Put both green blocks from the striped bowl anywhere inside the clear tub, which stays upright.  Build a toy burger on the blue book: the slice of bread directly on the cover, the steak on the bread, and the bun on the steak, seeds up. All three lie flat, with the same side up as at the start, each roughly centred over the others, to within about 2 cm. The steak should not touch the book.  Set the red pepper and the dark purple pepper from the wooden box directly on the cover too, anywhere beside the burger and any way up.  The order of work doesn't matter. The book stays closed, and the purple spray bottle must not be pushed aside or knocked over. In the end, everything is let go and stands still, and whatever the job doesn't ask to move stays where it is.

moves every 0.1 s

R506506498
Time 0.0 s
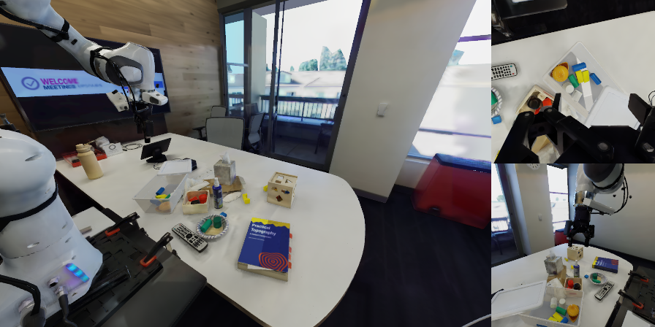C526 R388557429472596508433475570088e382447316

R511511496
R525525491500498498500
R538537488500497497500
R553551483500496495500
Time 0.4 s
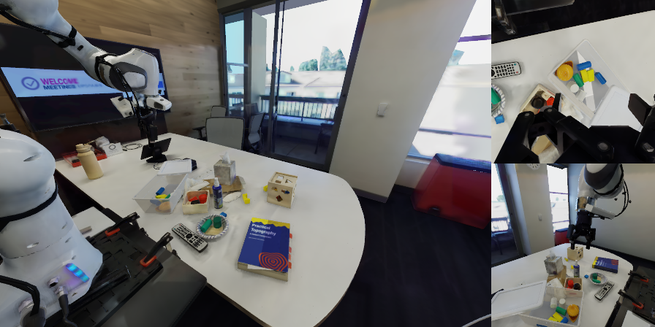C526 R394564426473596508432475569088e383447318

R562560480500495494500
R567566478499493492500
R568568477499492492500
R568568477499491491466
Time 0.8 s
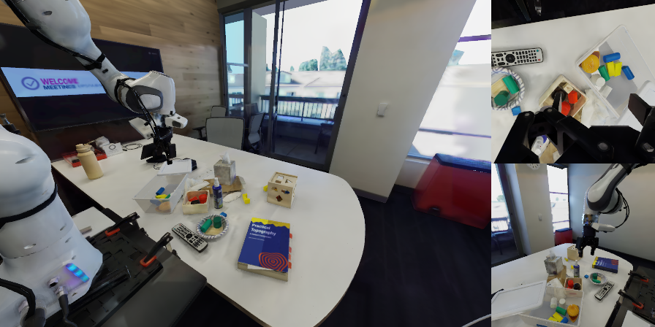C526 R412582419479598507428480566086e389448327

R567567478499491491466
R567567478498491491468
R567568479498490491478
R568568479498490491488
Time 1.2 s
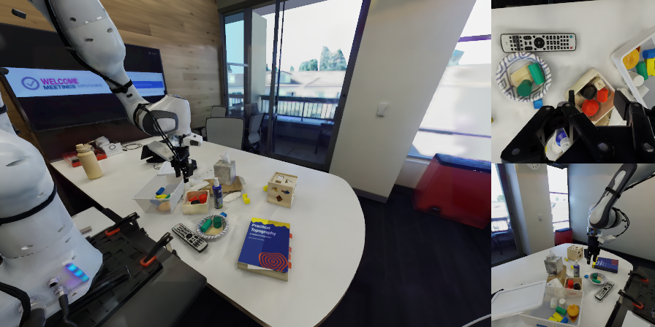C526 R429599413487599505422487561055e397451339

R569569480498490491500
R569570483497491492500
R569572485497491492500
R563571488498492494500
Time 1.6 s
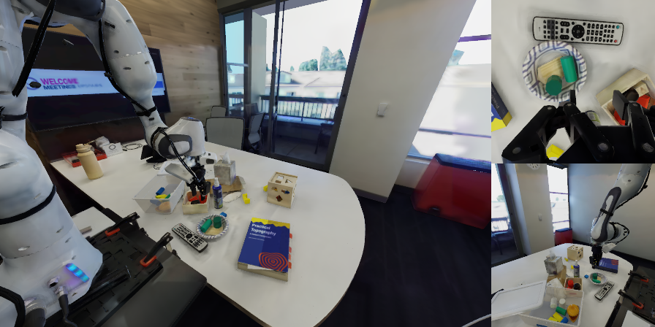C526 R449620404496600501416496555052e411461354

R557570490498493495500
R545560494499494496500
R535551498499495497500
R524537502500497498500
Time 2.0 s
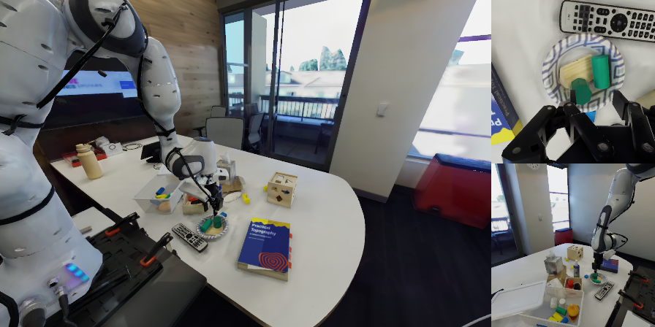C526 R461637400499600499414499552052e423473364

R516526505501497499500
R511517506
R508511506
R507506506
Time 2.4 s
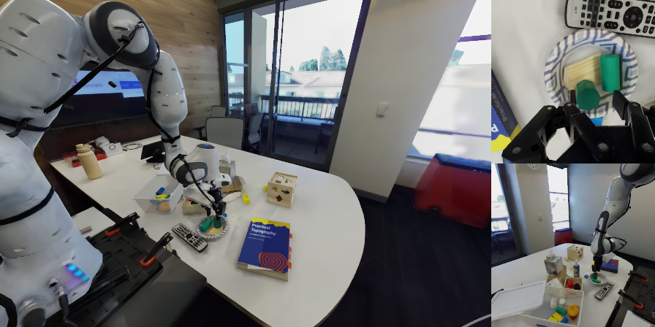C526 R463643400499600499414500551052e427478367

R506503505
R506501505
R505501504
R505501504
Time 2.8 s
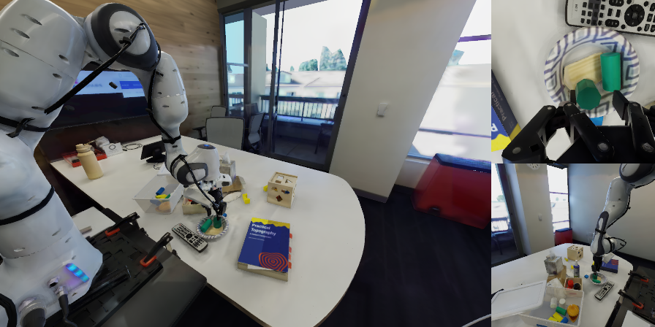C526 R463643401499600499414500551052e427479367

R505501503
R504501503
R503501501
hold
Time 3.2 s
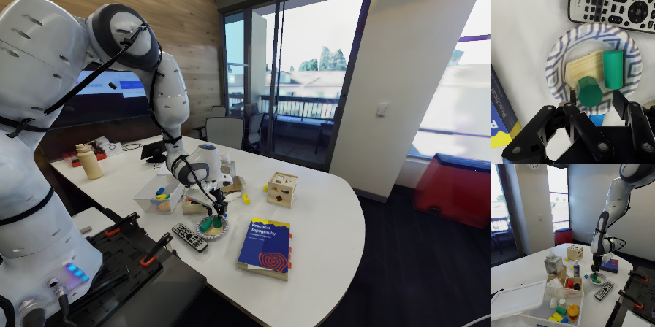C526 R465643401500600500413500550052e428479366

hold
hold
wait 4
R502503503499510499500
R504506506499520499500
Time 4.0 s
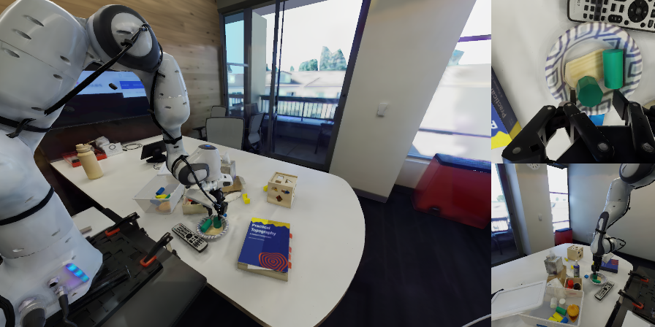C526 R465644402500600500415499552052e428480367

R504512507499523499500
R503516507499521499500
R502517504499514500500
R502516502499509499500
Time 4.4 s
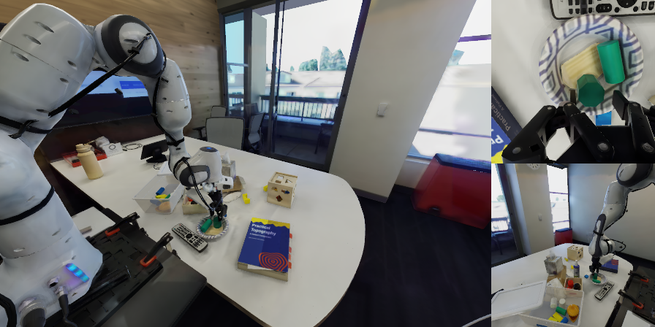C526 R465647403499600500424499565052e429483369

R503513501499506499500
R502511501499505499500
R502510501499505499500
R501510501500504499500
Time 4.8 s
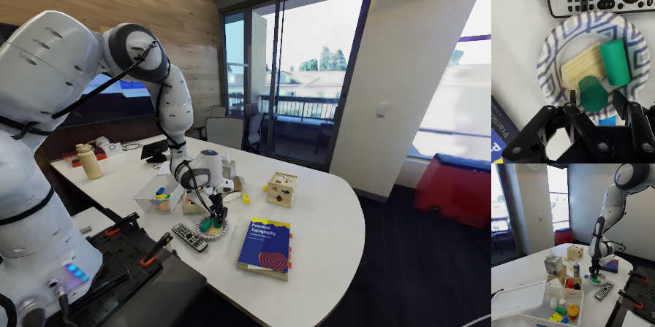C526 R466650403500600500425500566052e430486371

R501509501500504499500
R500508501500504500500
R500505501500504500500
R500503502500504500500
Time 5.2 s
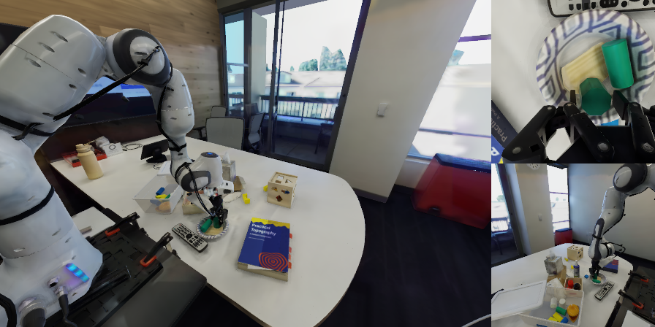C526 R466652403500600500425500566052e431487372

R500501502500504500500
R500501501500504500500
R499501501500504500500
hold
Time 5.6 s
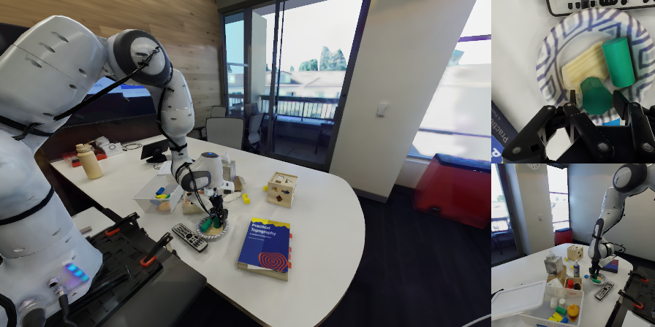C526 R466653403500600500426500568052e431488372

R498501501500502500460
R498500501500501500460
R499500501499500500460
R500500500499500500460
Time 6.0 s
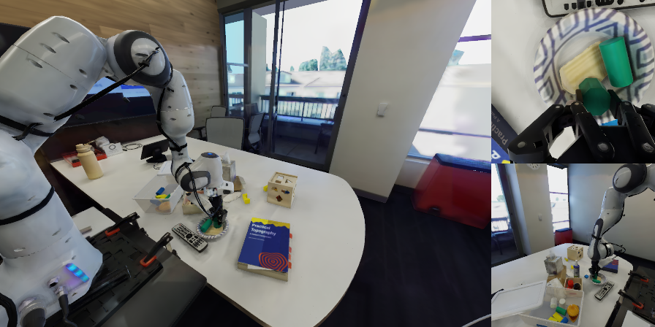C526 R465653404500600500427500569038e430488372

R500500500499500500462
R501500498499500500462
R502500498499500500462
R502500498
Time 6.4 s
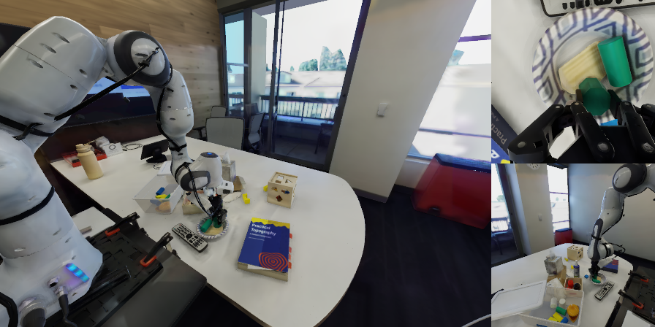C526 R466653404500600500427500569038e430488373

R501500498
hold
hold
R499494499
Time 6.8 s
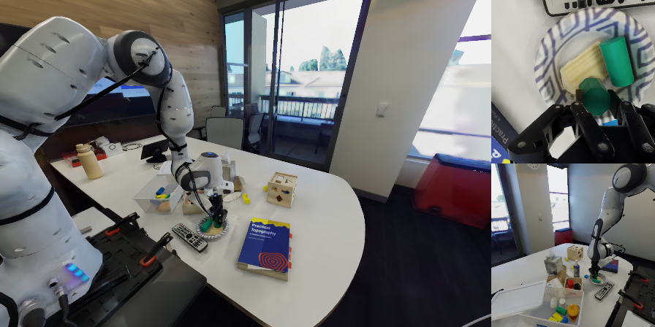C526 R466653404500600499427501569038e430488373

R499489499
R499481499
R498473500
R497457500501498500490
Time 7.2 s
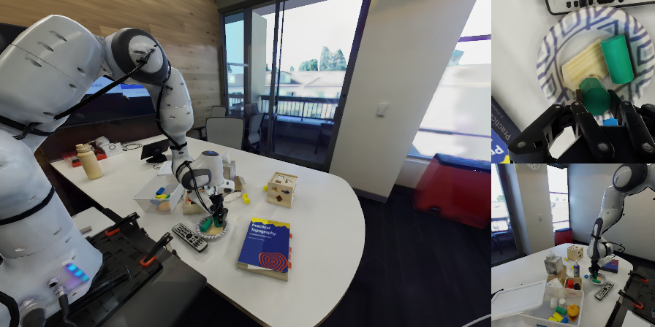C526 R467651404500600499427501569038e428486372

R495444499501496500490
R488436500501494500490
R482433500500492501490
R472440503500490501490
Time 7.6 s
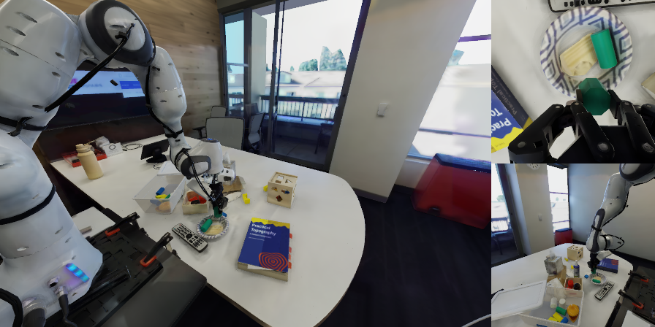C526 R466637407500600500425500567038e422476368

R465447506500489501490
R455460511499488500490
R448470515499487500490
R437479523499485499490
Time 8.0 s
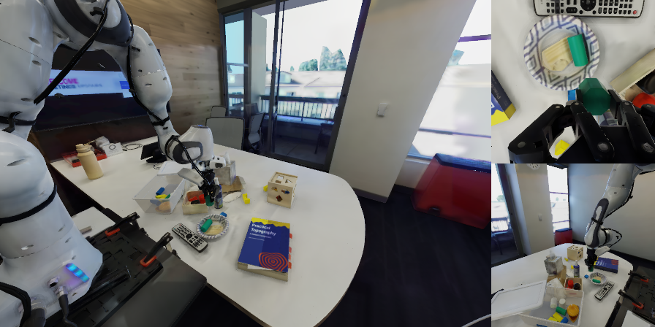C526 R457627413500600500420500559038e414469365

R429484530499482499490
R422486535500480499490
R419486539500478500490
R418486541500477500490
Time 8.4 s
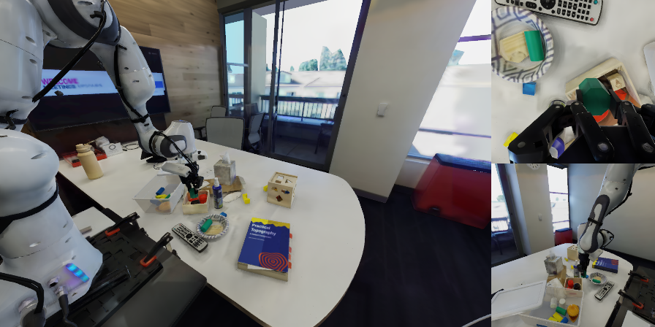C526 R431624427500600500409500541038e402467368

R419485543500477500490
R424485544500477499490
R427486545500478499490
R436490541500480499490
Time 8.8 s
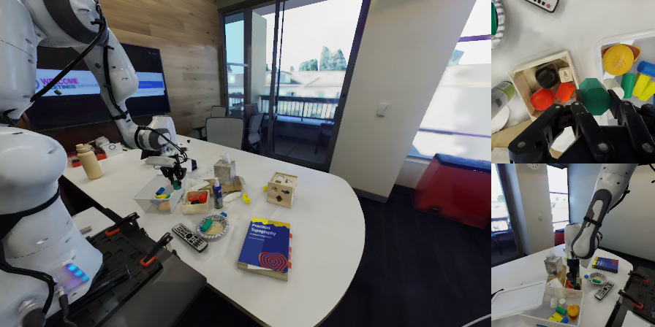C526 R406621440500600500402500520038e393467370

R444494538500483499490
R453502534500485499490
R459508531499487499490
R463516529499488499490
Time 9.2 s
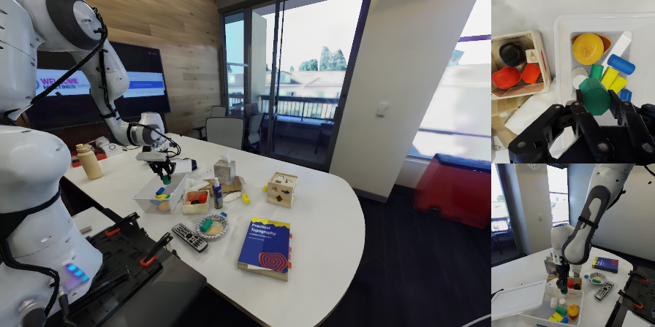C526 R390620450499600500400499506038e387469373

R466521528499489499490
R469529526500490499490
R472534524500490499490
R477540521500491499490
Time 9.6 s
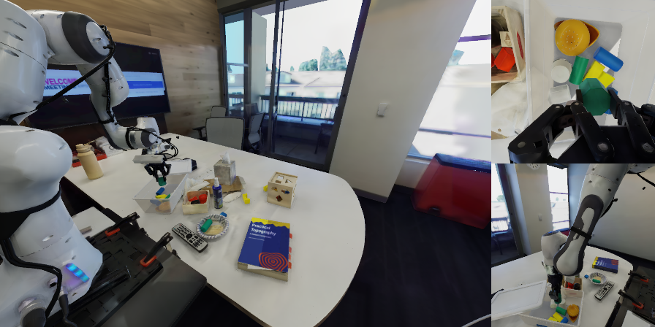C526 R380627456500600499400500497038e383476380

R481545519501492499490
R486548517501493499490
R489551516502493500490
R493543514502495500490
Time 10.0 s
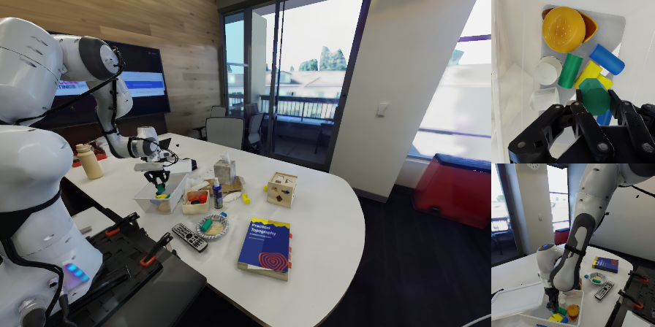C526 R376641458500600497400500492038e381486387

R496535513503496500490
R498525512503497500490
R498517511503497500490
R498511509503497500490
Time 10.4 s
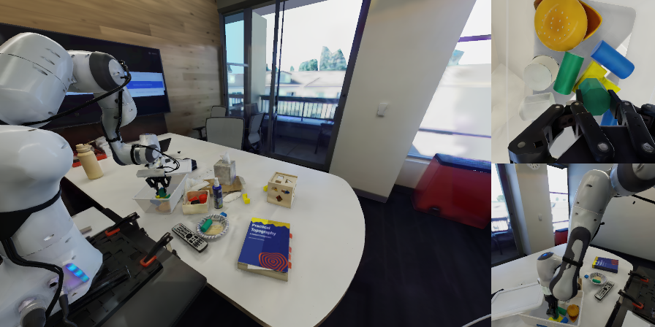C526 R375649459500600497400500491038e381493391

R499508508503497500490
R499505507503497500490
R499504505503497500490
R499503504503497500490
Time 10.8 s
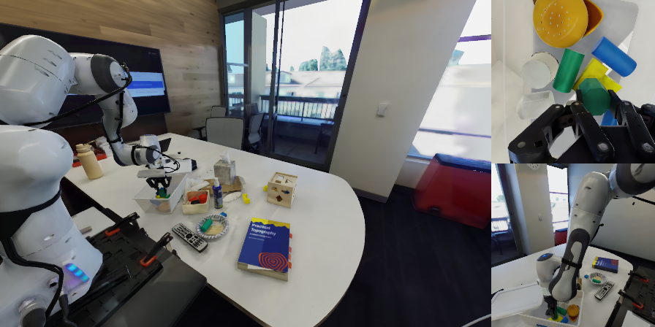C526 R375650460501600497400500491038e381494391

R499503503503497500490
R499503503502497500490
R499503503502498500490
R499503502
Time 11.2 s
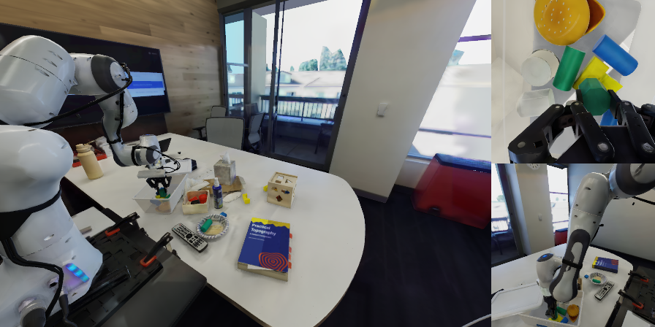C526 R375650461501600499401501489038e381494392

R499502501
R499502500
R500502499
R500502499
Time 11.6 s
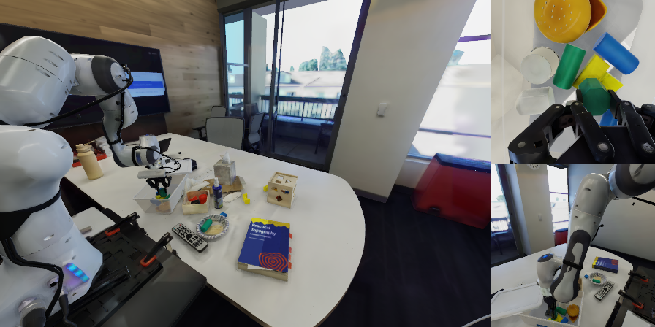C526 R375650462501600500401501488038e381495392

R500502498
R500501498
R499501498
R499501498
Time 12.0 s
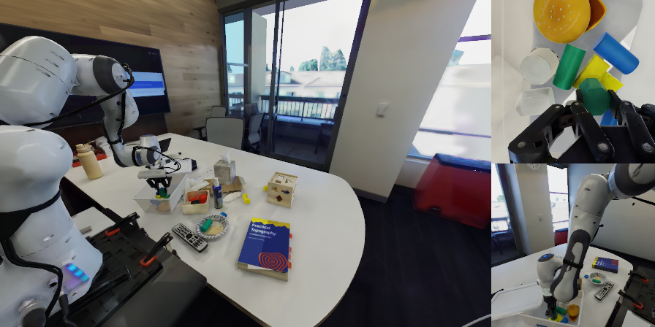C526 R375650462500600500401500489038e382495392

hold
R499501499500499500514
R499501499500499500510
R499501499500499500510
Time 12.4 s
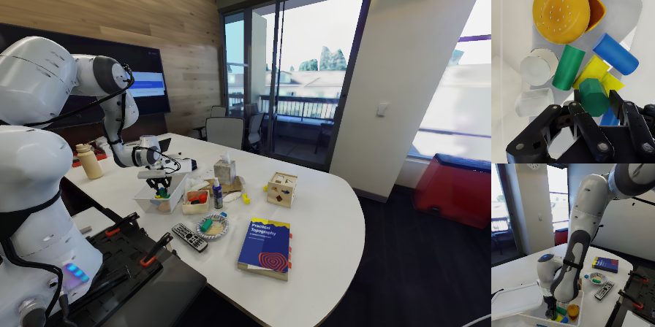C526 R375651461500600499401500489045e382495392

hold
R502496502
R502493504
R503493504
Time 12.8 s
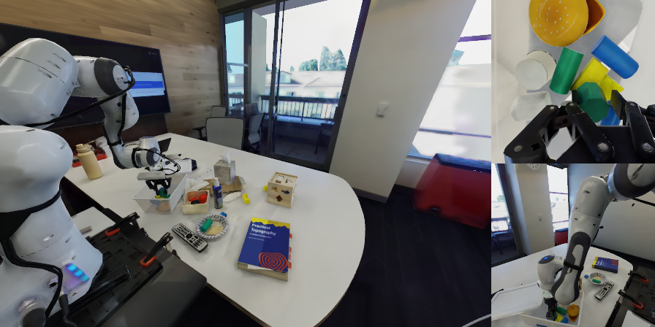C526 R374652461500600499401500489048e381496392

R503493503
R502494501
R502495499
R501497498
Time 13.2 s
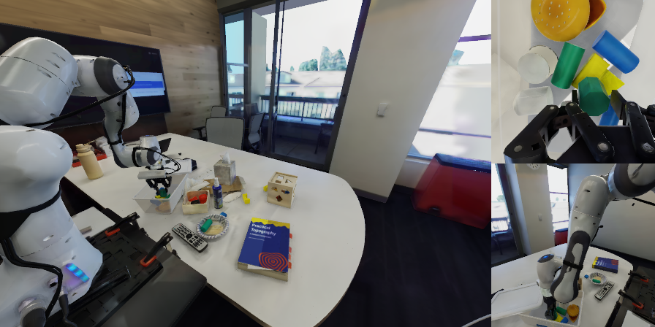C526 R375651462500600501401500489048e382495392

R502491496
R502485494498498499500
R505477487496492498500
R508470479493486496500
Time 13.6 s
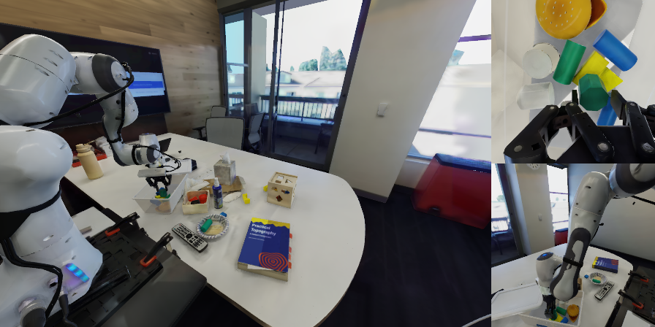C526 R375648462501600500401501485048e382493391

R515472465489477494500
R520475453486471493500
R524483443484467493500
R526490438483465494500
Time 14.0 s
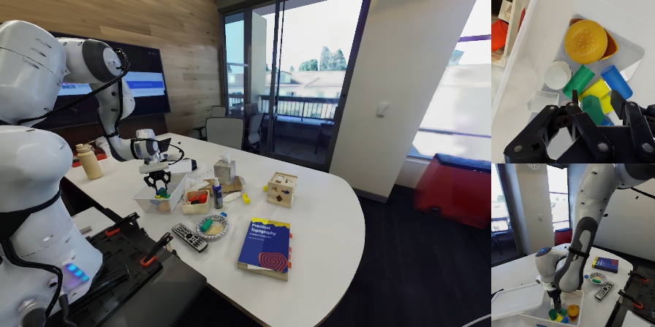C526 R380642454508599490408504462048e382486387

R523499445486472496500
R519506454489479498500
R512509468493487499533
R507511479496493500533
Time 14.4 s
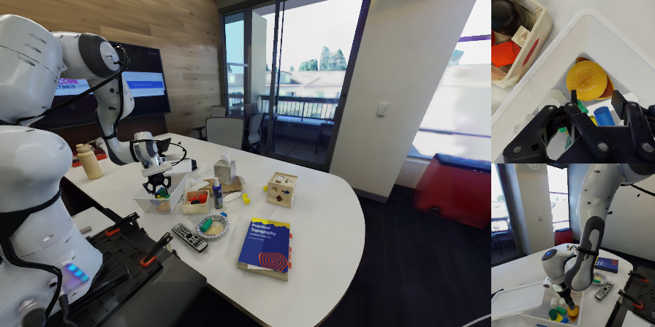C526 R386643439516597481420501440055e383484386

R503509489498496500530
R501509495499498500521
R500508498500499500511
R500507500
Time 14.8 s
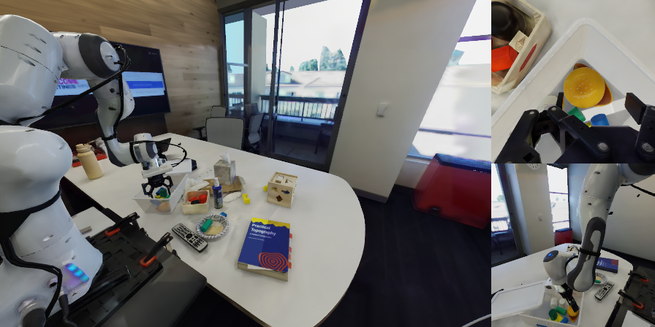C526 R387644437516597480421501438081e383484386

R500507500
R499506500
R499506500
R499506500
R499506501
R499505501
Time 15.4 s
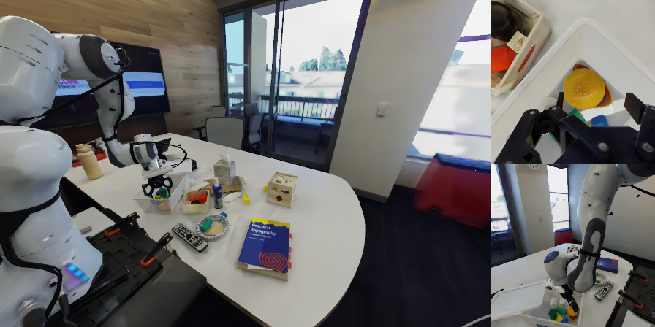C526 R387645437516597480421500438080e383484386

R499503502
R499501502
R499500502
R499499502
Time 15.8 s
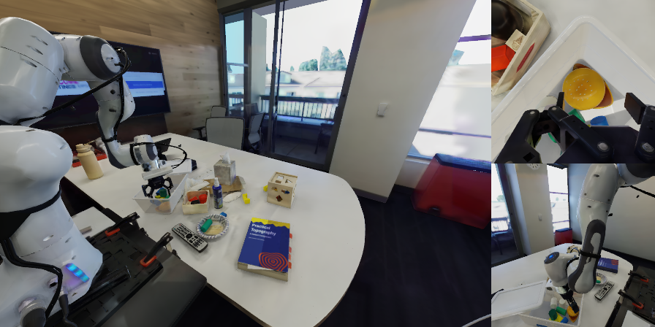C526 R387646437516597480422501438080e383485386

R500499502
R500499502
hold
hold
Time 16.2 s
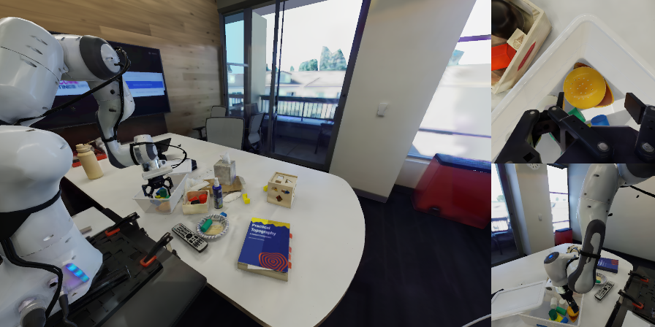C526 R387645437517597481422501438080e383485386

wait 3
R502507499499499500500
R505514500499498499500
R506522500499497498500
R507528501500496497500
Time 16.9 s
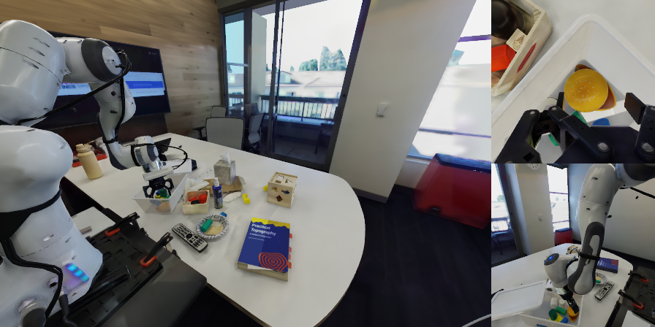C526 R388648437518596480423501437080e382487388

R505527502500496498500
R502522503501497498500
R501517504
R501513505
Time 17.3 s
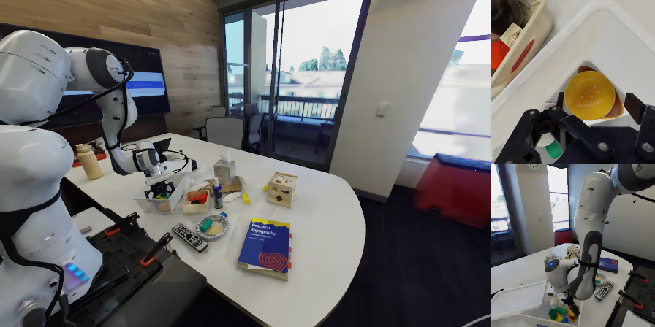C526 R388654437519596480424501435080e381492390

R501512504
R501511503
R501511503
R501510502
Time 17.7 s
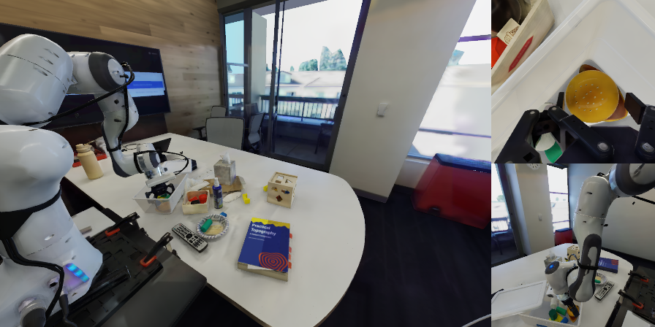C526 R389656437520596480424502434080e381494391

R500508502
R500506502
R500504502
R500503502
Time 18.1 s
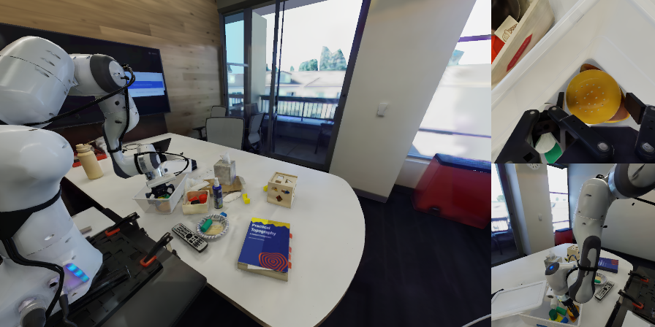C526 R389658437520596480425502434080e381495392

R500502501
R500502501
R500502501
hold
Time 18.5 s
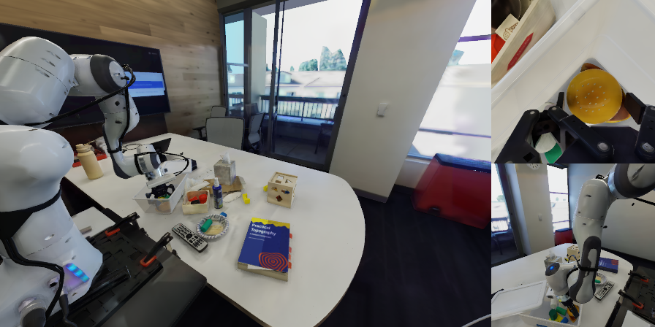C526 R389658437520596481425502434080e381495392

hold
hold
hold
hold
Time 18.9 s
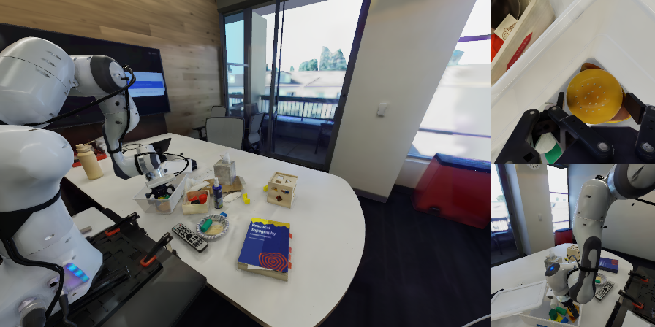C526 R389658438520596481425503434080e381495392

R500499500500500500460
R500500500500500500460
R500500500499500500460
R500500499499500500460
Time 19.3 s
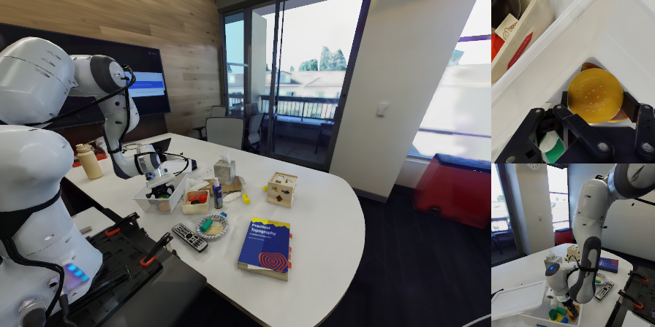C526 R389658438520596481425503434072e381495392

R500500499499500500460
R500500499499500500460
hold
hold
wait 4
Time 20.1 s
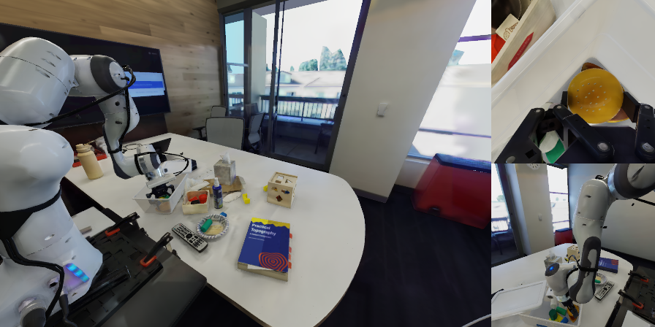C526 R389658438520596481425503434072e381495392

hold
hold
R499495499
R499490499
R499482499
